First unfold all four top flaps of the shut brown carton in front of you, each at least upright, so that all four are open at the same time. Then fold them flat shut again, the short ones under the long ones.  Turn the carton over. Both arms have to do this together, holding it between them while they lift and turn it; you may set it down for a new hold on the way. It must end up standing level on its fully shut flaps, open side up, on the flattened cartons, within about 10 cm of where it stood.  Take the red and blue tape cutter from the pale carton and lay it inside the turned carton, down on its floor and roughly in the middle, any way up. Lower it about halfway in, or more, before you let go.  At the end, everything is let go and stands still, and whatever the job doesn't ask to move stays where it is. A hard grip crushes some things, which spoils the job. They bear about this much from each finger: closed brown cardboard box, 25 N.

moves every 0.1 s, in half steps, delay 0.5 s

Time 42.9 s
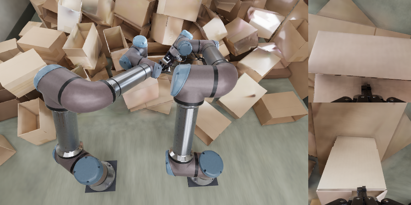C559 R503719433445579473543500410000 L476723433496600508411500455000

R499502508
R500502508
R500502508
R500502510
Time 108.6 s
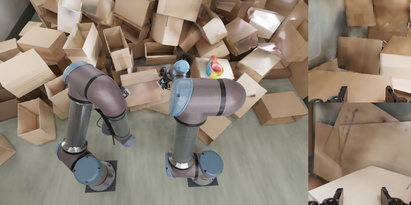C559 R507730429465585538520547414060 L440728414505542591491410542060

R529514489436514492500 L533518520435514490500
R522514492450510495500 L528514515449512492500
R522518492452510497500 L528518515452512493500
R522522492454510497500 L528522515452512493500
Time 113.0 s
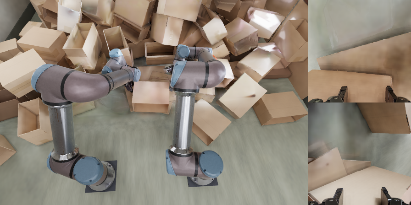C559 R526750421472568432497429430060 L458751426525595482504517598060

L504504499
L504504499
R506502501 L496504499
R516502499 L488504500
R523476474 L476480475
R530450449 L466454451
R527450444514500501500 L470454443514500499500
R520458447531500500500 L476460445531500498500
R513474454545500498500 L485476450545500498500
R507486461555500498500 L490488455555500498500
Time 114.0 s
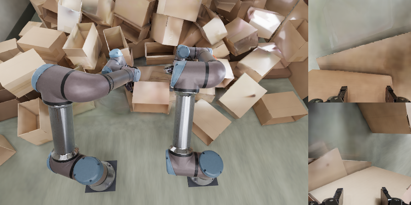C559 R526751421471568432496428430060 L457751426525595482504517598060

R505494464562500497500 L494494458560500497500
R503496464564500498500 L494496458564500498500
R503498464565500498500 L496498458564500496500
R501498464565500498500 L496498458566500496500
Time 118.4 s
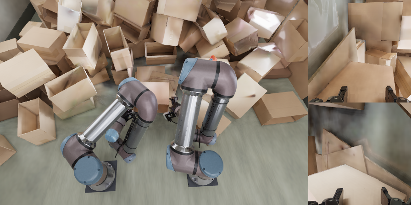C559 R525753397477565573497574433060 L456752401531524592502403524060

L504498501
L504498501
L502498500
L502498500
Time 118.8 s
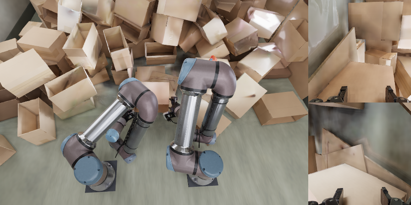C559 R525753397478565573497574433060 L457752401530524592502403524060

R498500502 L504498501
L504498501
R498492502 L504488501
R498482502 L504480501
R497466504492500500500 L504464503492500499500
R497454506484500501500 L503452505484500499500
R496440511467498502500 L502438511467500500500
R495430515455498502500 L501430516453500501500
R494424521444496504500 L500426520443500501500
R492420523436496502500 L498426522435500502500
R489418524432496504500 L496428522431498501500
R489418526426496502500 L496430522431498499500
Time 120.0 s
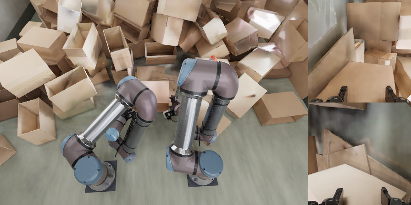C559 R525751398478566572496573432060 L457750401530525592502403526060

R488420530424496504500 L494432523429498499500
R488422532422496504500 L495434526427498498500
R489426535420496503500 L495438528425498500500
R489434537422496504500 L494442529423498500500
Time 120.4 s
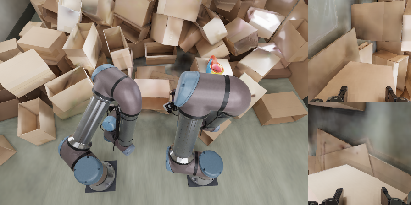C559 R525743401477579557496558418060 L457741405529545584503412547060

R489444537426496502500 L494448531423498500500
R489458535430496503500 L496452532425498498500
R491470529445498502500 L496460524439498499500
R490480531447498502500 L498468524442498497500
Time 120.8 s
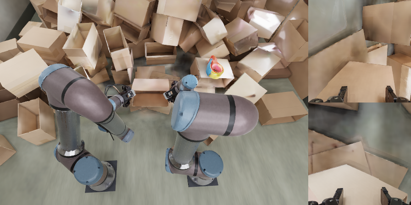C559 R524736405476591532496533406060 L456735408527566570503427568060

R490486533447498502500 L498476524443498498500
R492492529457498502500 L498482520454498497500
R492498531453498501500 L498492522451498499500
R492502533451498503500 L498498524449498499500
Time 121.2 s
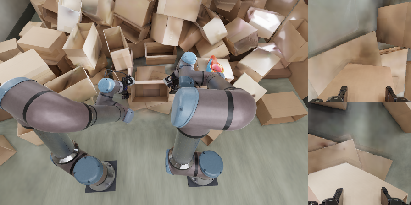C559 R524729409475597502497502400060 L456731413526584548503450587060

R494504529457498502500 L500500520458498498500
R494506529457498502500 L500504522458498498500
R495510528459498502500 L500506520458498498500
R495512528459498500500 L500508520460498499500
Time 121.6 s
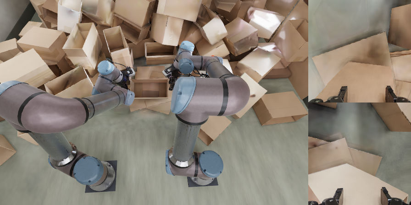C559 R523727413474595482498481402060 L455728416526593528502471596060

R494510523465500502500 L499506516465500500500
R494512521469500500500 L499508514468500498500
R494514519471500501500 L499508514472500499500
R494514519473500501500 L500508512472498499500
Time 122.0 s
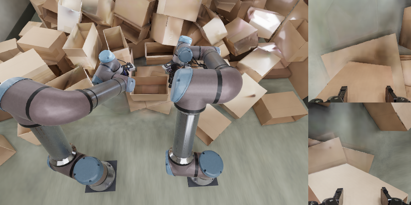C559 R523728417474590464499463407060 L454728419526596510501489599060

R495514517475500501500 L500508512474498499500
R495514515477498502500 L500508510476498498500
R495514515480498500500 L500508510478498498500
R496510511484500501500 L501504506484498499500
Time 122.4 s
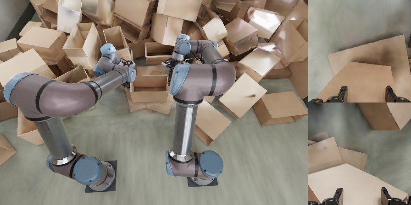C559 R522729420474583451499449414060 L454730421525597496501504600060

R496510509486500499500 L501504504486500499500
R497510507488500500500 L501504504488500498500
R497512507490500500500 L502506502488500498500
R497512507490500500500 L502506502490500498500
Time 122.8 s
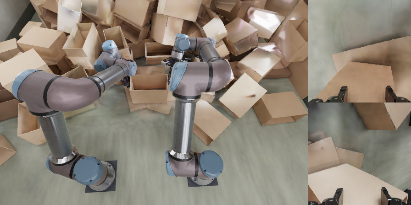C559 R522730422474578442500440420060 L454731423525596486500515599060

R497512506492500500500 L502506502490498498500
R497510506492500500500 L502504502492498499500
R497510506494500501500 L502504500492498499500
R497510506494500501500 L502504500492498499500
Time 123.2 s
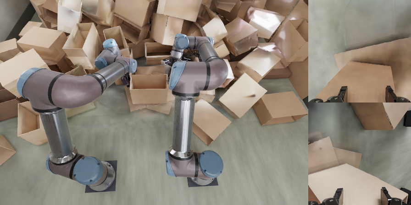C559 R522731423474574438500435424060 L454732424525595480500521598060

R497510506494500501500 L502502500492500499500
R497510504 L502504500494500499500
R498510502
R498510502 L502504498
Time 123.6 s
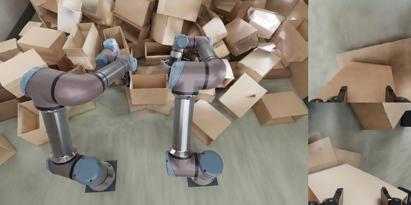C559 R522732424475572435500433426060 L454733425526594476500524597060

R498510502 L502504498
R498510502 L503504496
R498510502 L503504496
R498510502 L502504498
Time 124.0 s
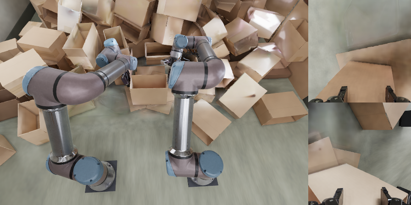C559 R521733424475570433500431427060 L454734425526593474500527596060

R498508502 L503502496
R498506500 L503500496
R498506500 L503498496
R498506500 L503498496
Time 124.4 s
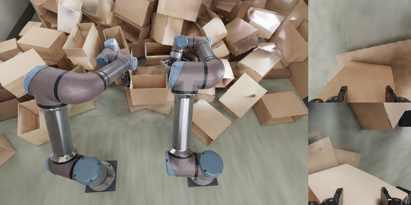C559 R521734424475570433500430428060 L453735426526593473500528596060

R498504500 L503498496
R498504500 L503498496
R498504500 L503498496
R498504500 L503498496
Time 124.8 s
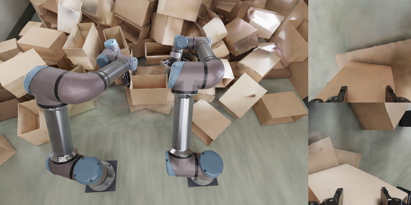C559 R522735424475570433500431428060 L454736426526593473500527596060

R504504499 L494498497
R512504500 L489498496
R518490499 L482484497
R522476500 L476470496
R526444501515498497500 L473436483
R526416503530494491500 L473402472
R528390505545492486500 L470376456
R532376504556490484500 L468360441
R536368505560490483500 L467352429
R540364505563490481500 L465352418
R544368504565490482500 L462354409
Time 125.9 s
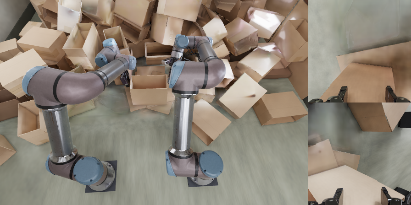C559 R523732424475570434500431427060 L451733425526593473500528596060

R548374505565488480500 L461356405
R538406503550492485500 L468386421
R528438503534494490500 L475414438
R516464501520496493500 L482442456
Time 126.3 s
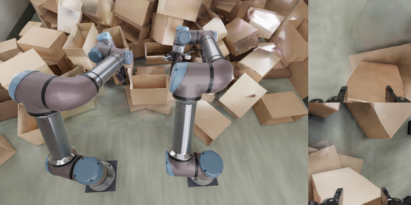C559 R527718425482584449499448415060 L448718419526593473500528596060

R510482502509498498500 L486460469
R506492501 L490470476
R504496501 L492476480
R504498501 L493480482
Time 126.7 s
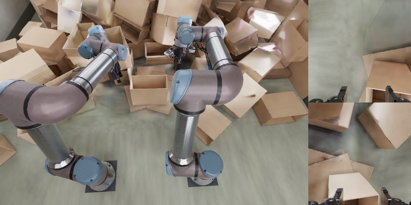C559 R532704425490595471500471404060 L444702410526593473500528596060

L493482484
L493484484
L494484487
L494486487
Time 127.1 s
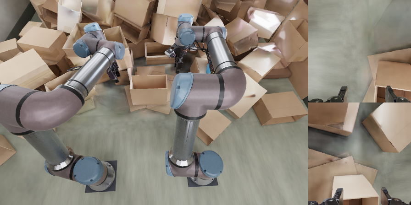C559 R533701426492597477501477403060 L443697406526593473500528596060

L494486489
L494488489
L494488489
L496488489
